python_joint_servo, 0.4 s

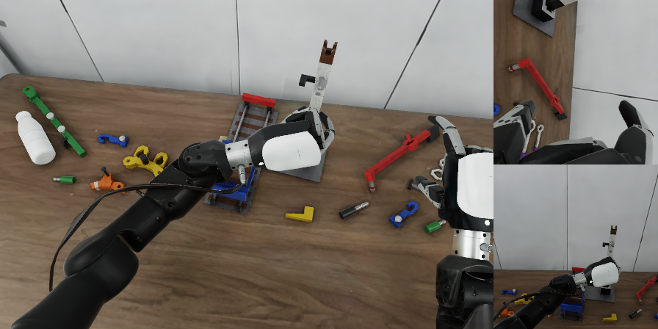R joints -12 -27 -3 -5 -52 3 -3, 529 -304 189, 75 27 -60, 61 6 79, 95, tips -15 93 180, -13 214 171, -12 129 110, -34 125 105, -51 127 109. L joints -54 4 -40 52 129 12 46, 602 -117 169, 94 -23 -25, -23 -97 2, 19, tips 51 136 169, 47 177 162, 41 132 105, 62 128 97, 78 128 96. Camera 170 -50 759, 46 6 -88, 12 -99 -1
right.servo_j([-0.206, -0.467, -0.044, -0.096, -0.910, 0.048, -0.052])
right.gripper.move(0.095)
right.move_thumb(-0.015, 0.093, 0.180)
right.move_index(-0.013, 0.214, 0.171)
right.move_middle(-0.012, 0.129, 0.110)
right.move_ring(-0.034, 0.125, 0.105)
right.move_little(-0.051, 0.127, 0.109)
left.servo_j([-0.943, 0.061, -0.698, 0.914, 2.256, 0.203, 0.809])
left.gripper.move(0.019)
left.move_thumb(0.051, 0.136, 0.169)
left.move_index(0.047, 0.177, 0.162)
left.move_middle(0.041, 0.132, 0.105)
left.move_ring(0.062, 0.128, 0.097)
left.move_little(0.078, 0.128, 0.096)

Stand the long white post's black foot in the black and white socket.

right.gripper.move(0.097)
left.servo_j([-0.935, 0.035, -0.658, 0.969, 2.303, 0.230, 0.848])
left.gripper.move(0.000)
left.move_thumb(0.052, 0.136, 0.169)
